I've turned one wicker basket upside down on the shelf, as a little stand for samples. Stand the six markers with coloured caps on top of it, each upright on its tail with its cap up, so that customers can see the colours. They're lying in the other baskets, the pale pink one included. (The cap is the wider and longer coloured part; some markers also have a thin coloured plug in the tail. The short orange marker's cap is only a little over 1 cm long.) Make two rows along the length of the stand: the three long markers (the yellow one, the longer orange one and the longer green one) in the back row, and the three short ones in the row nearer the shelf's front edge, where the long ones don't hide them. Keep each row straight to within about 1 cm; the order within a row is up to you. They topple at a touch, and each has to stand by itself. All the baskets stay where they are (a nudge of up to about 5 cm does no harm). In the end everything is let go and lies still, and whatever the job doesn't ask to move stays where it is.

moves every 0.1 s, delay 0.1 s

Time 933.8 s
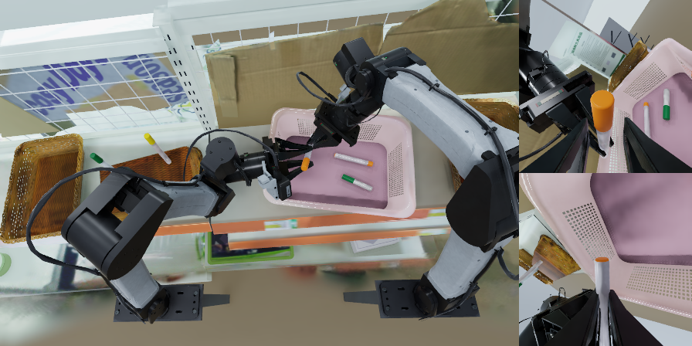C566 R520654333443581487575544451011 L520648323599498515510584446035

L501499500501500500494
hold
L501499499501500500494
L501499499501500500495
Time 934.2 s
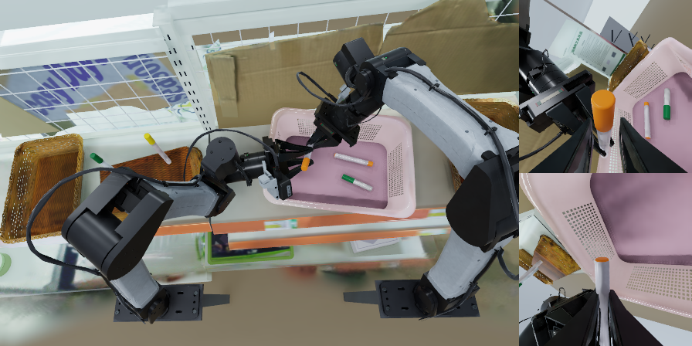C566 R520654333443581487575544451011 L520648323599498515510583446027

L501499499501500500479
L500499500501500500481
L500500500501500500493
L500500500501500500494
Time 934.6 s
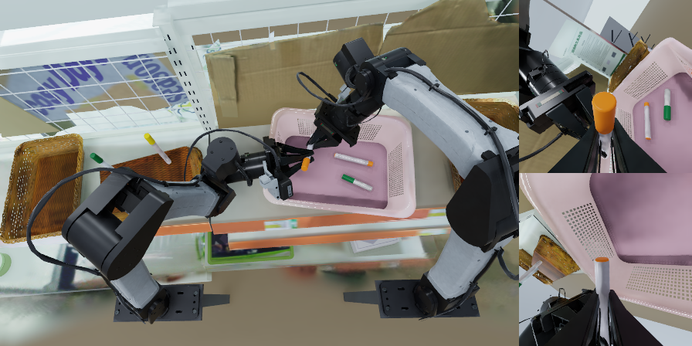C566 R520654333444582487575544451011 L520648323599498515510584446013

R500500500500500500523 L500500499500500500494
R500500500500500500523
R500500500500500500516
hold
